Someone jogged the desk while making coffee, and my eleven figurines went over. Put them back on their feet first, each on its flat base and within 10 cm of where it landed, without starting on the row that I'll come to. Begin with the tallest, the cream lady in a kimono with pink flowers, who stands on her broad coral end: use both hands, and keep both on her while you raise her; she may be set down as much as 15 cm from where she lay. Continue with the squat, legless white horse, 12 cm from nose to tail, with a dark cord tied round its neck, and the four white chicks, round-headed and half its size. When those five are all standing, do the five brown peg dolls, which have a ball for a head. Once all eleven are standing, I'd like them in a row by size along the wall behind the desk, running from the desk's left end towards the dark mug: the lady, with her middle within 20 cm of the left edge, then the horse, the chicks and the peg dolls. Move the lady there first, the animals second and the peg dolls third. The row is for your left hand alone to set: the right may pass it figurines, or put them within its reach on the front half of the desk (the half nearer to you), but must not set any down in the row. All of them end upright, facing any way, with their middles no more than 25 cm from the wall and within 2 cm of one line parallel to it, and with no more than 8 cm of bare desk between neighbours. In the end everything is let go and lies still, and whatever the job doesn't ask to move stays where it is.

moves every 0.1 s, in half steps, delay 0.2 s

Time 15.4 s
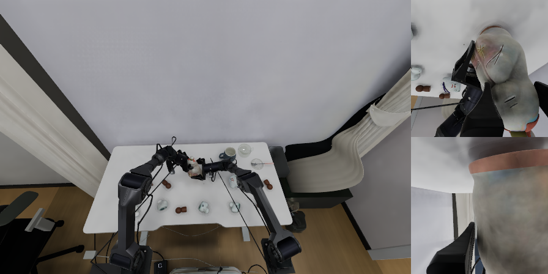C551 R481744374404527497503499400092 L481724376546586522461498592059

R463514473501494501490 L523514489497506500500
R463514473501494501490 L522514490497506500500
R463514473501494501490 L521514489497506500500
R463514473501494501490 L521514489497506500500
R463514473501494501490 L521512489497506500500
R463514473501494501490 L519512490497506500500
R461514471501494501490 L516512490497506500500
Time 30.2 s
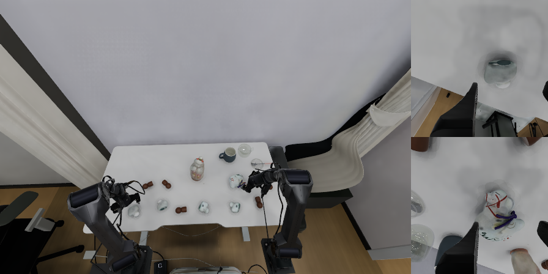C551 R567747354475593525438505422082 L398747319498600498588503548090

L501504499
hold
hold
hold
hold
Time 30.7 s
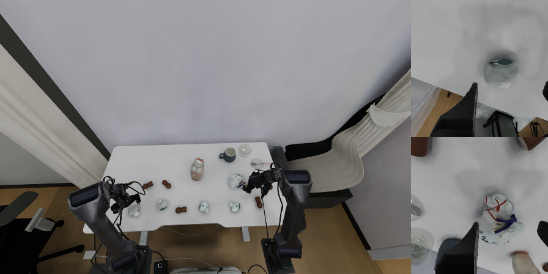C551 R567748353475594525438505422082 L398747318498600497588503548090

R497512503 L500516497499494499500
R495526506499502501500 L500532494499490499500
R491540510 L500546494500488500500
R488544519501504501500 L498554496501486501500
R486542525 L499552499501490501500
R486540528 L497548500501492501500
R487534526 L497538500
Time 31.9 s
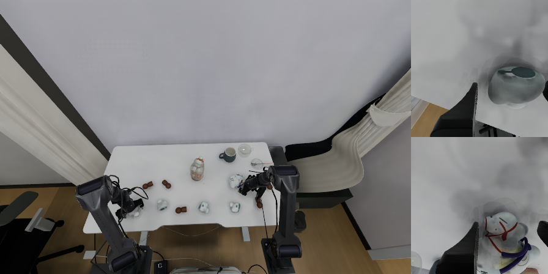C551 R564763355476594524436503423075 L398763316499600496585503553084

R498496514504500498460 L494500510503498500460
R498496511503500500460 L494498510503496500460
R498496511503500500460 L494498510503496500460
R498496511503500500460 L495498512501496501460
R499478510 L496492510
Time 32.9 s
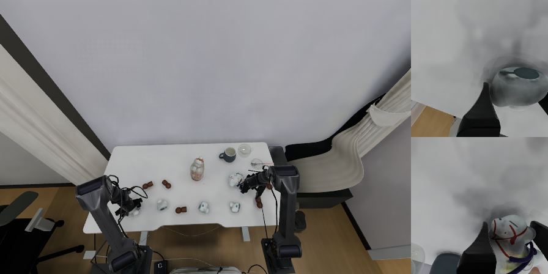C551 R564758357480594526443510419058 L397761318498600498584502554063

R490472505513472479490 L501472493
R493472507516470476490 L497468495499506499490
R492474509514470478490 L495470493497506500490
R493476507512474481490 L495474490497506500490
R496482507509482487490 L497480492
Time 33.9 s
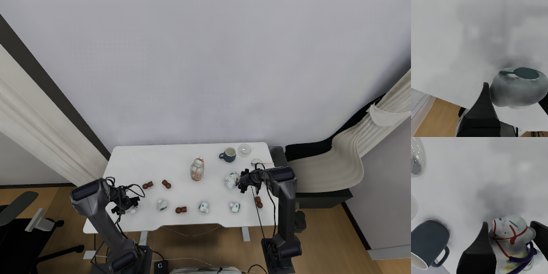C551 R560753359491594532475529408058 L395755318498600498587503549063

R502486504504496496490 L497488500
R503488503 L500490500
R503488503 L500490500
R503488503 L500492500
R503490503 L500492500
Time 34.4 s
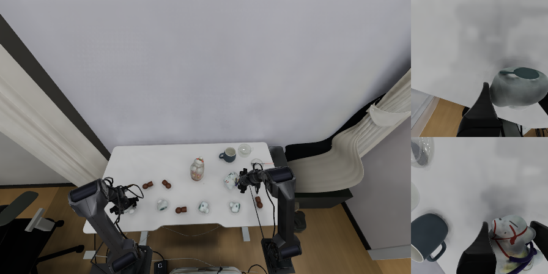C551 R560752359492594534480532407058 L394754318498600498589502546063

R501494501 L500494497
R501496501 L500496497
hold
hold
hold
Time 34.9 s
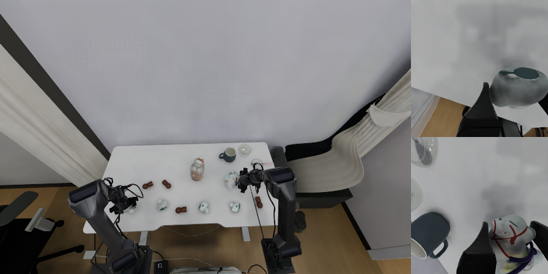C551 R560751360492593535480533408058 L394754318498600498589502546063

R495496503504488490490 L493498499499506499490
R491492508509476481490 L484494500499510499490
R488490511511466472490 L477494501500516500490
R485488511512464471490 L473494503501516501490
R486490509512466468490 L472496505501518501490
R486490509512466468490 L473498506500518500490
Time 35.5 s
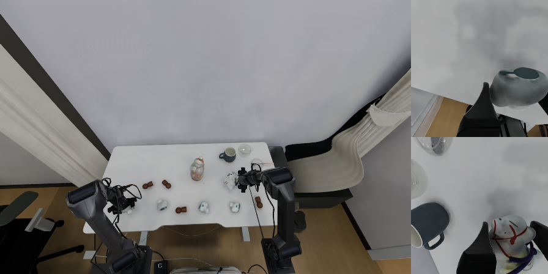C551 R558750361498592540504540409058 L390753317499600497592502539063

R487490512512466468490 L473500506500518500490
R488492511512466468490 L475502504500516500490
R488492511511468467490 L477506501500516500490
R488494511511468467490 L477508499499516499490
R486496509509466465490 L479510500499518499490
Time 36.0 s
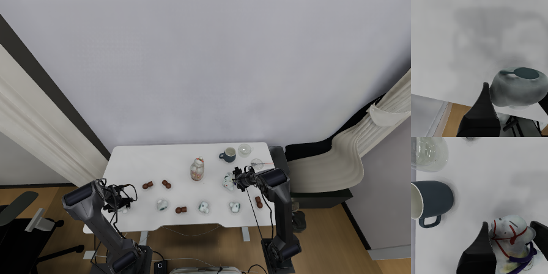C551 R555747363506587549536544418058 L385752318498600499596503528063

R488500511509468465490 L479508500499518499490
R488500511509468463490 L482510500499516499490
R488498513510468461490 L480510498499514499490
R485496516510468461490 L482510500499514499490
R486494519510470461490 L482510500497514500490
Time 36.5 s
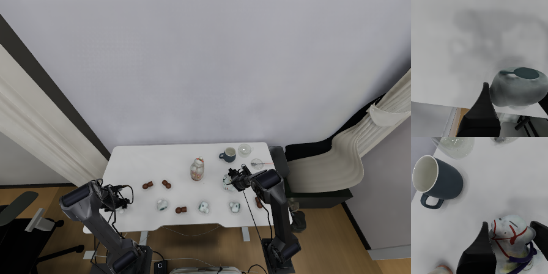C551 R553746364513582556562537431058 L381752318498600499598503519063

R487494518510470461490 L483512501497514500490
R485494516509472460490 L484512500500514500490
R487494515509474460490 L483512498500514500490
R485494516510474458490 L483514498500514500490
R485494516510474458490 L483514501500512500490
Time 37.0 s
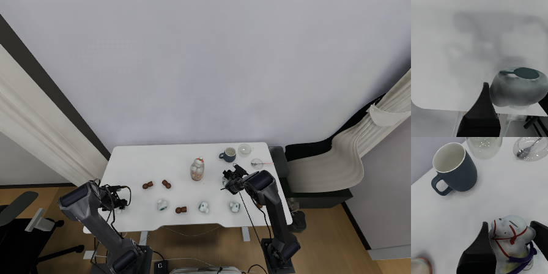C551 R549744367521573565585519452058 L377753318498600498600503509063

R487494515510474458490 L483514504500512500490
R487494515509476457490 L486516504500512500490
R488496516510476455490 L486518504500510500490
R487498515509476454490 L487520502500508500490
R488498513509478454490 L487522502500508500490
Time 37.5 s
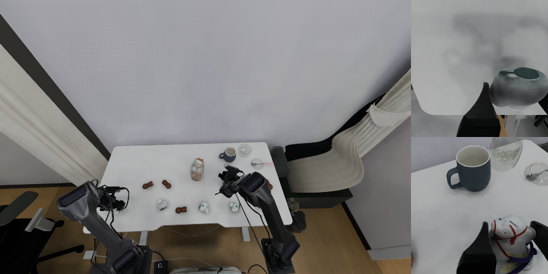C551 R546742370525564573595498468058 L374755318497600498600503502063

R488498513510480453490 L489522504500506500490
R487498515510482453490 L492522503500506500490
R487496515511484454490 L493522505
R487496515511484454490 L495522503
R488498513512486457490 L495520506
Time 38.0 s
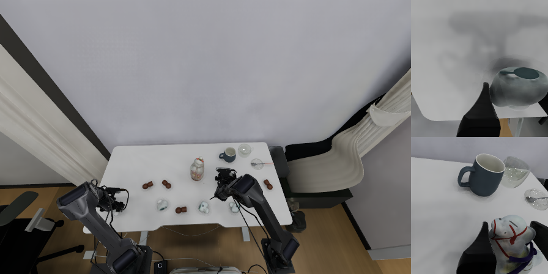C551 R542742372530551580594470484058 L373758317499600497600501498063

R489500512510488458490 L495518506
R491504510511492464490 L495518506
R491506510509492468490 L495516506
R493514507508496475490 L495516506
R495520506507498480490 L495514506
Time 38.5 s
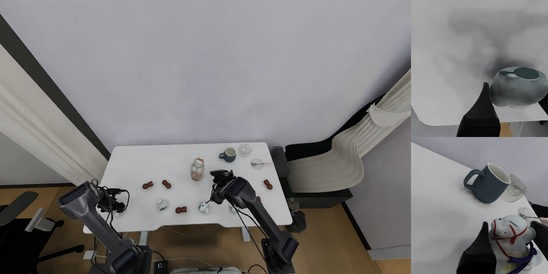C551 R539744374534538586584446491058 L373761317499600497600501498063

R498522506505500488490 L495514506
R500520503505500494490 L495512506
R504514501 L495510506
R504512501 L495508506
R503512500501502501527 L495508506503502503525
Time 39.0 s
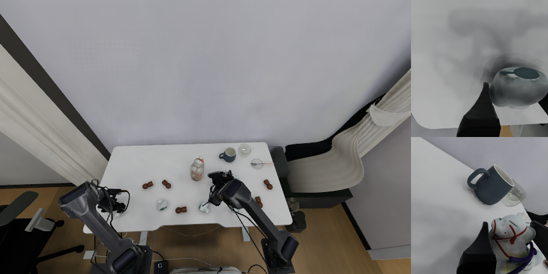C551 R538746375535534587580440491058 L373762317499600497600501498063

R503512500501502501527 L496506504503502503525
R503512500501502501522 L497504503501502501521
R504512498
R504508498
R503504500
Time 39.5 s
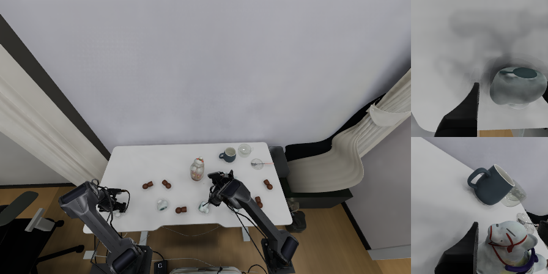C551 R538747375535533587580440491083 L373763318498600498600502498086

hold
R496492489 L501484499
R491484476497500500500 L501466499
R486478464 L501448499
R486472458 L503440497
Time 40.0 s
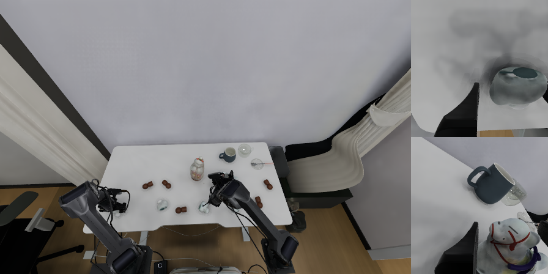C551 R538747374535533588580440490083 L372762318497600499600503497086

R489474461 L509446492
R492476469 L512456489
R497480473 L513464488496498496500
R500480479 L512470489496498496500
R500482482499502499500 L514474491
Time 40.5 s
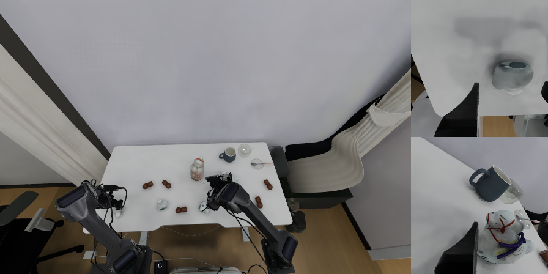C551 R535743367535534587580441491083 L371751319496600500600504496086

R499482483 L512476492
R499482483 L511476494
R499484483 L511476494
R500486484 L511478494
R502488489 L511484494
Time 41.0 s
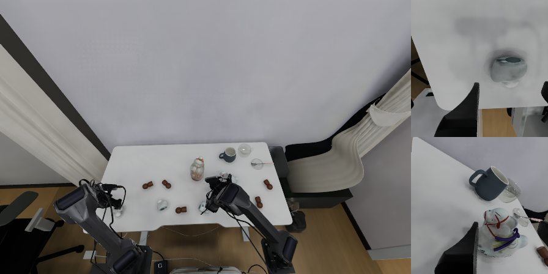C551 R534741364535535587581442491083 L371747319496600499600504496086

R505490491 L511490494
R505490494 L511494494
R507490495 L511494494
R505490497 L510496495
R505492497 L507498498
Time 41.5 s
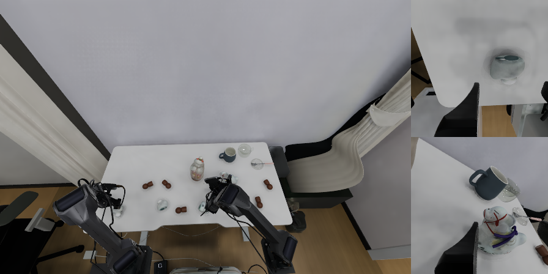C551 R534741364535535587581442491083 L372746318496600499600504496086

R504492498
R503494497
R501496499
hold
hold
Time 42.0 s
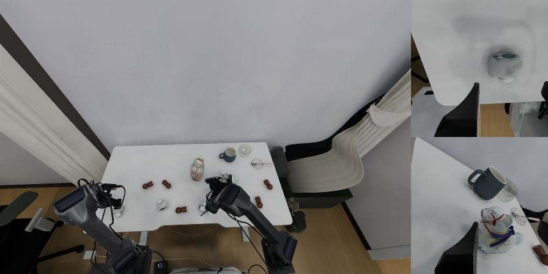C551 R534740363536535587580441491083 L372746318497600498600503497086

hold
R501498499495494503507 L500500500503502503500
R502500494489490506507 L500502497503504505500
R501508490477484514500 L497504497505510510500
R496520483467478522500 L494504500507514514500
R496526480459478528500 L492504501508518518500
R494528476456480528500 L493504499511520521500
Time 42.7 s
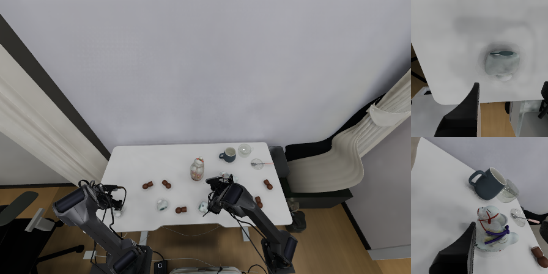C551 R535738361528542586582443501090 L374746316495600498600504494086

R494530473455482530500 L493504499514520520500
R495530469454482531500 L493504502515520519500
R495530466452484530500 L493506502519520517500
R496528465451484529500 L492506501522520514500
R496526462449484527500 L493506499526518513500
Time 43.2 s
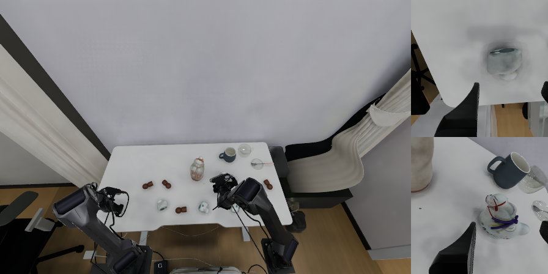C551 R535740358509567574589461524090 L374748314485599507597516481086

R497526458451484526500 L491504498528516511500
R497526455448484523500 L493504496529514507500
R500526452447484520500 L494504498530512505500
R501524450446484516500 L496504499531506501500
R500520452447482512500 L499506499532504497500
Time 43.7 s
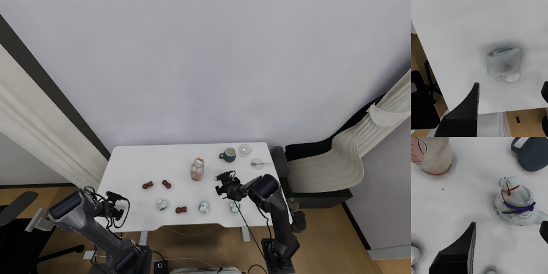C551 R536744352490585551590486541090 L374749312481595525593525474086

R499516453447480506500 L501508496531500492500
R497512455448476502500 L504510496531500490500
R503512454450474493500 L505510497531498490500
R509512454451474489500 L507508498529496488500
R513516452454472483500 L507506498530494487500
